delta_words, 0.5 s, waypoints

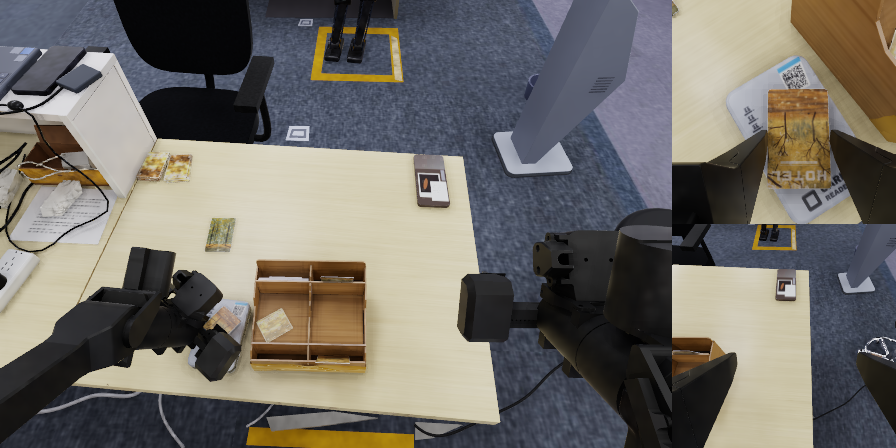R 213 392 195, 2 65 76, 100 -1 -2, 86. L -214 646 233, 26 91 33, 78 0 -62, 43. Camera 696, 0 82 57, 100 0 0

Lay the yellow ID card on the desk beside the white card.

R right 0 tipaway 0 L left 23 down 2 away 87 tipaway 1 ccw 28 close 6
